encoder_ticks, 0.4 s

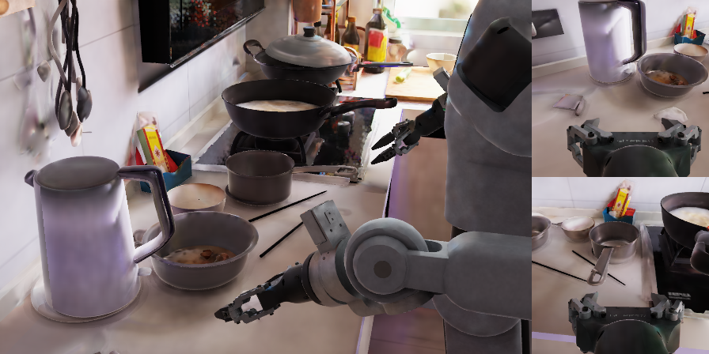R joints -119 69 67 137 21 -37 -34, 315 -315 106, 76 24 -60, 30 -95 -1, 89. L joints 129 -72 -73 -136 -29 30 30, 303 335 110, 79 -22 -56, -27 -96 0, 102. Camera -86 1026 655, 41 -82 -40, -89 -45 1
699,2829,2808,3604,2284,1627,1666,89,3516,1233,1213,497,1723,2384,2392,102

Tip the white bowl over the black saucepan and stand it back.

807,2434,2628,3615,2669,1577,2023,57,3516,1233,1213,497,1723,2384,2392,102
